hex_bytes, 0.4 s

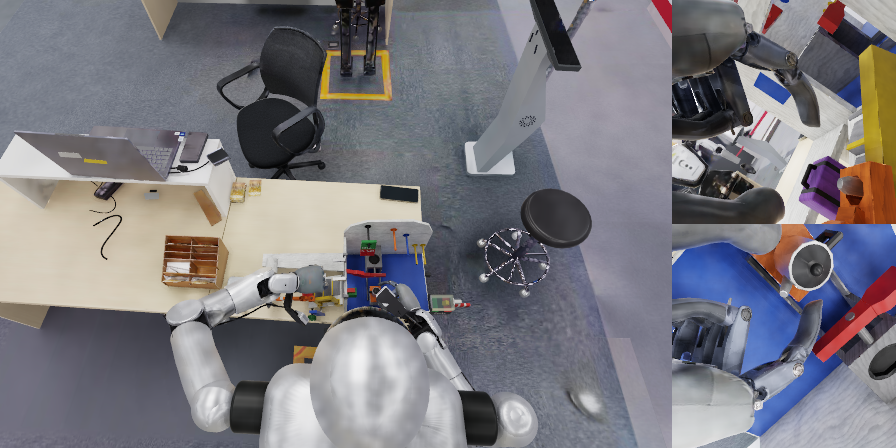R 129 1164 370, -77 63 13, 16 -1 99, 41, tips 47 118 110, 43 169 117, 15 109 55, -1 115 59, -24 114 57. L -84 1182 410, 6 83 55, -100 5 3, 46, tips 44 -115 99, 45 -159 130, 17 -105 64, 1 -110 63, -23 -110 63. Camera 1316, -1 88 47, 100 1 0

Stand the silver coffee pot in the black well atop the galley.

81C8038618008008008818047F480980080080080080080080080080080080080080080080080080080076C800800800800800800800800800800800800800800800
